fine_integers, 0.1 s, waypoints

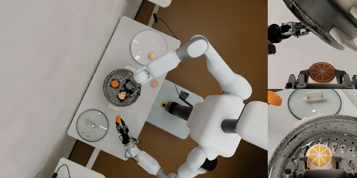R 579 112 229, 19 55 -82, 94 -33 0, 47. L 519 287 251, 70 -67 26, 63 40 -66, 53. Camera 511 78 1466, 1 -4 -100, -89 -45 1
57879,11227,22852,-22012,-15597,-6993,4716,51940,28666,25069,24,14251,-12817,5332

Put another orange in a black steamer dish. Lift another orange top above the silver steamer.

57781,12299,20852,-21875,-15798,-6923,3678,53739,27337,26069,1692,13819,-12141,4254
